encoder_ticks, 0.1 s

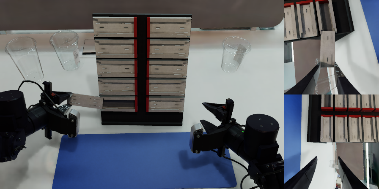R joints 12 103 39 48 -16 -87, 446 -160 104, 83 47 -29, 33 0 94, 51. L joints -1 112 55 32 30 102, 505 218 96, 78 -50 -37, -33 17 -93, 38. Camera 8 10 708, 64 0 -77, -1 -100 -1
2180,3221,2490,2591,1863,1060,51,2039,3320,2678,2413,2388,3207,38

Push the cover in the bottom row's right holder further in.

2180,3221,2490,2591,1863,1060,52,2039,3339,2651,2487,2391,3151,27
